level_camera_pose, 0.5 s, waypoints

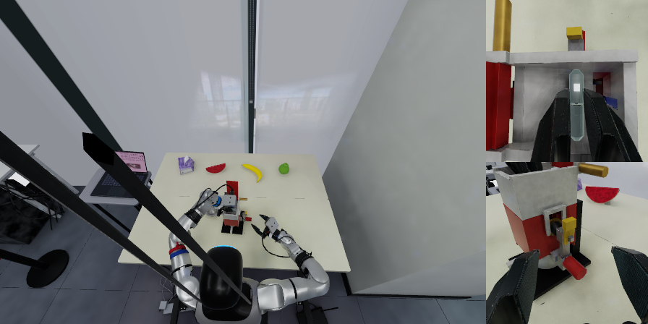R 48 864 387, -74 12 66, 66 -1 75, 60. L -77 832 434, 57 82 7, -9 15 -98, 10. Camera 1005, -2 74 67, 100 3 0
R512716347426512566566499575060 L481708359557582507491515402010

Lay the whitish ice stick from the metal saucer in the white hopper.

L481709358557582507491515402025
